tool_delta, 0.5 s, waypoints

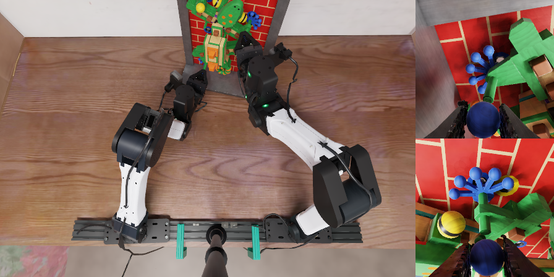R 97 582 502, -12 6 99, 18 98 -4, 23. L -28 793 527, 32 18 93, 22 -97 11, 23. Camera 873, -1 94 34, 100 1 0

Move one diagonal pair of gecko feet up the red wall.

R501496487501501501489 L501506492499500500489
